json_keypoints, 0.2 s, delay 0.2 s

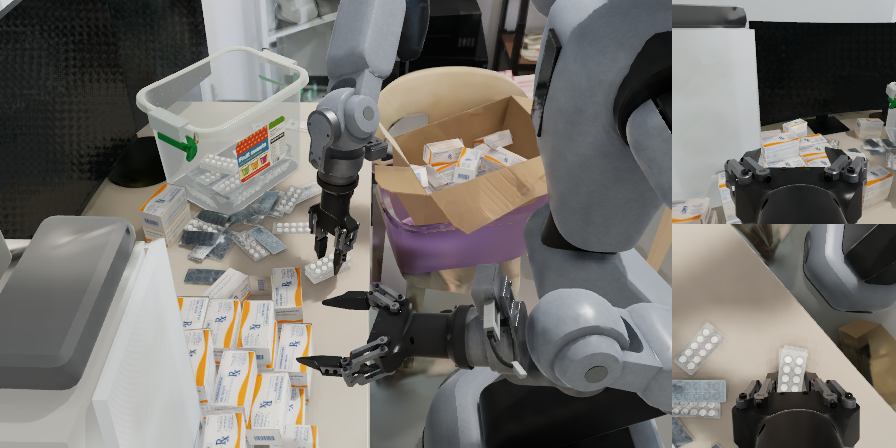R 418 -7 14, 8 9 -99, -75 67 0, 36. L 416 335 238, 92 -26 -29, -27 -96 1, 90. Camera 365 849 847, 4 -76 -65, -100 -4 0
{"right": {"points": [408.3, -17.1, 132.9, 439.2, -25.1, 13.9, 397.6, 12.1, 13.7]}, "left": {"points": [306.0, 365.6, 272.8, 401.8, 281.8, 238.1, 431.1, 387.6, 237.0]}}

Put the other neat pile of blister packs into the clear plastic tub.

{"right": {"points": [406.7, -18.9, 159.2, 436.3, -25.0, 40.3, 398.0, 9.2, 40.1]}}
